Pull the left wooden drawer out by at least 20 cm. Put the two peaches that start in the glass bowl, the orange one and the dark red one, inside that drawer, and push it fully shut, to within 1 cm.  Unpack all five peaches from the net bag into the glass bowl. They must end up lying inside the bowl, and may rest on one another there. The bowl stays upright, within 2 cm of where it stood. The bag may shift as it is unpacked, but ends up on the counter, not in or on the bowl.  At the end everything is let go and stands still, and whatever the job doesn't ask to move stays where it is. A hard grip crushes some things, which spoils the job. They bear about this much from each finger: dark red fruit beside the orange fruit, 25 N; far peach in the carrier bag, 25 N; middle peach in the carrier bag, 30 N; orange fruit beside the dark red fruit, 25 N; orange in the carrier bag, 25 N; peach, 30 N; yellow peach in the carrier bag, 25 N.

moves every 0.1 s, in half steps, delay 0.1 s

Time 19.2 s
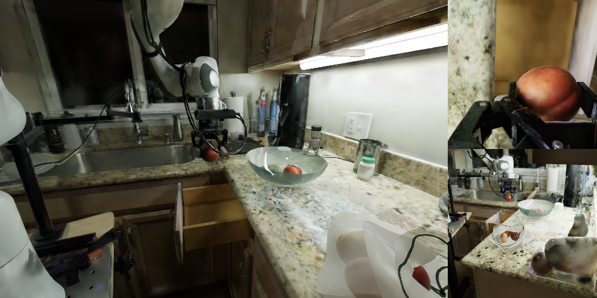C518 R484570416503599490404500473069e451442328

R481676514493510496500
R498688522494508498500
R505696525496506500500
R511696531
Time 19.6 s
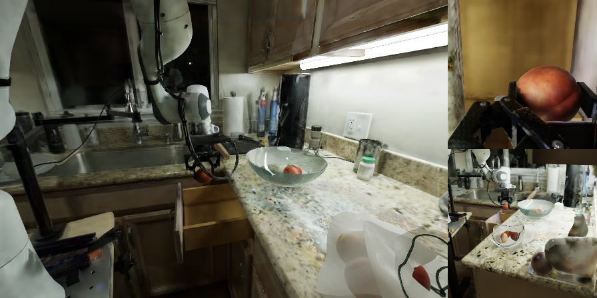C518 R480591414504599486403501476069e457450335

R513688535
R512678536
R513642535
R513608535
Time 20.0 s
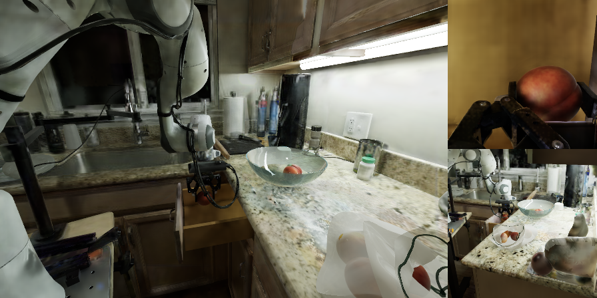C518 R480616414502599486403499478069e465464344

R515568533500500493500
R516540531498500492500
R514522526498500492500
R511518519497498493500
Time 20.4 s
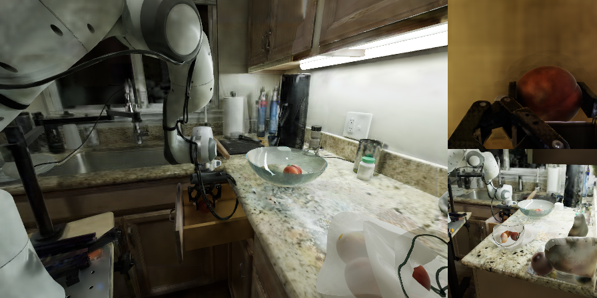C518 R480625416501599486402498478069e468472348

R510518514494498494500
R508518510494498494500
R506520509493498496511
R506520506493498496511
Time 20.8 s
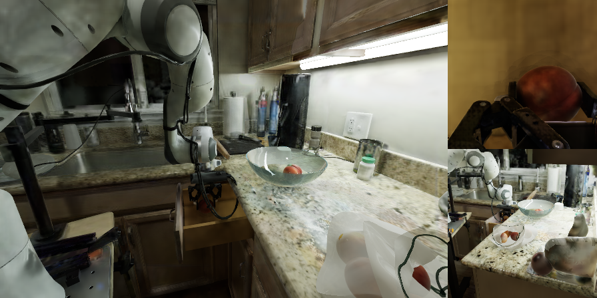C518 R480625416501599486402498478070e468472348

R506520506493498496509
R506520506493498496500
R506520506493498496500
R506520506493498496500
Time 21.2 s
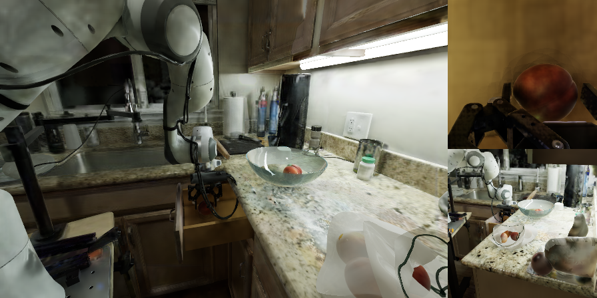C518 R480625416501599486402498478080e468473349

R506518509493498496500
R506516509496500495500
R506510506
R503504502
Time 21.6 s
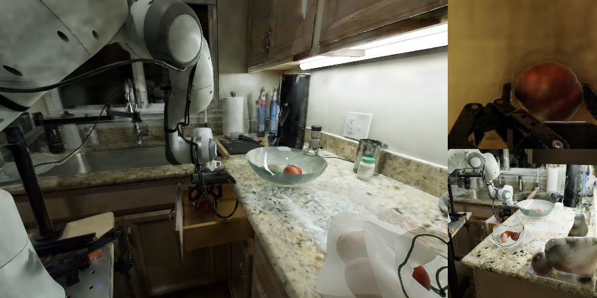C518 R481627417503599483403499477080e468475350

hold
R502496497
R502496497
R499496497
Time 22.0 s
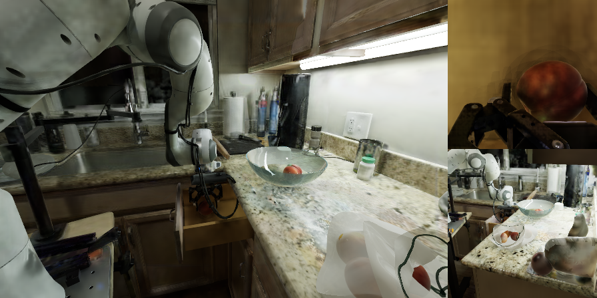C518 R481628417504598483402500478080e467475351

R499496497
R499494497
R499494497
R499496497
R499496497
R499472497
R499450497
R498400496499500502508
R494356494499500502508
R492324490501506503506
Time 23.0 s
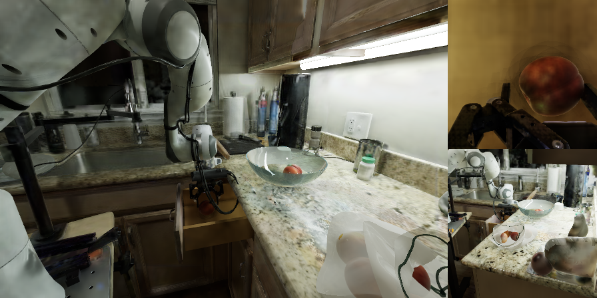C518 R482622419505598483402501478085e466471349

R492308483503510499500
R495308475507520497500
R497312472508528495500
R513322468509534494500
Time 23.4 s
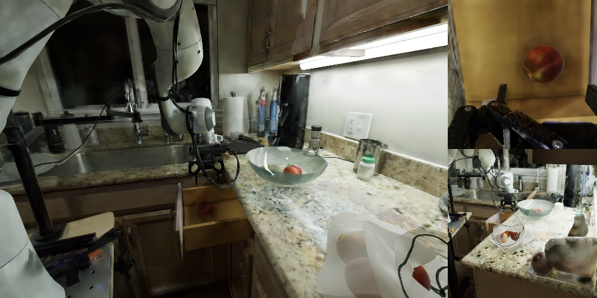C518 R484592421506599487401504488088e458454339

R532328468510540492500
R563346469511542490500
R588362471513544491500
R614396473513544491500
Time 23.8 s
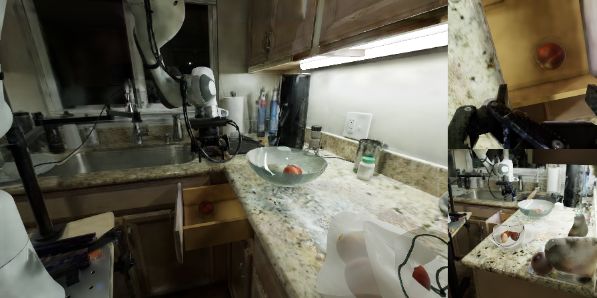C518 R491570419509599490401510506088e449442331

R634422476513544494500
R650454484513544494500
R659478493515544495500
R663496497515544495500
